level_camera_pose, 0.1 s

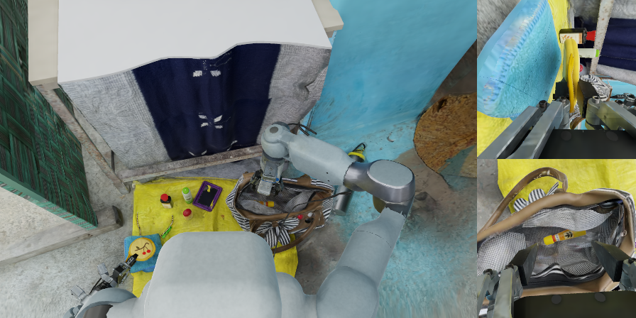R 107 1249 441, -7 98 -20, -97 -2 24, 71. L -365 1396 248, 52 29 80, 16 -96 25, 10. Camera 1483, 1 91 42, 100 -1 0
R527812360493598480403498524071 L409849312552529580516404525010

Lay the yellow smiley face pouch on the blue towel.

R525826355496596474401499512070 L409852312552529580516404525042
